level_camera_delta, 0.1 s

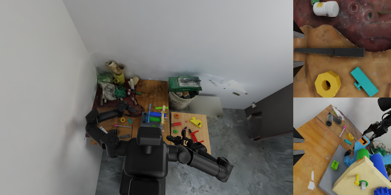R 239 1301 241, -84 39 37, 53 58 62, 12. L -240 1328 528, -21 97 7, -28 1 -96, 39. Camera 1424, 2 88 47, 100 -2 0

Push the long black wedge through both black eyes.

R500500500500500500499 L535510488499500500499
